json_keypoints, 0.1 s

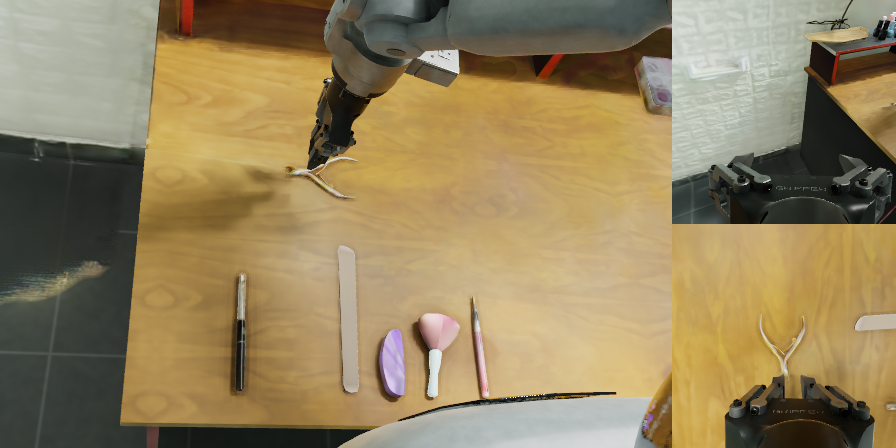R 501 -10 58, 1 10 -99, -99 16 1, 19. L 298 588 283, 72 -39 -57, -47 -88 1, 102. Camera 5 197 849, 44 -25 -86, -11 -97 22
{"right": {"points": [500.0, -22.0, 177.0, 520.1, -13.2, 57.4, 481.6, -7.0, 57.8]}, "left": {"points": [211.0, 635.2, 351.5, 269.0, 534.3, 284.0, 326.1, 641.9, 282.2]}}

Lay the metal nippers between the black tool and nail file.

{"right": {"points": [506.9, -25.8, 178.6, 527.6, -15.9, 59.1, 488.2, -10.1, 59.4]}}
